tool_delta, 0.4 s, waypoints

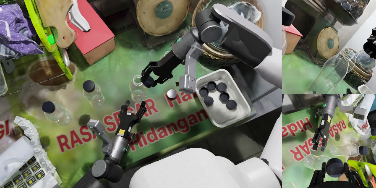R 28 852 296, -61 71 -35, -79 -59 17, 40. L -22 995 253, 36 12 92, 78 -58 -23, 70. Camera 1104, 0 96 28, 100 0 0

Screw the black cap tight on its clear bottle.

R494518502519494471460 L494499506513501531501
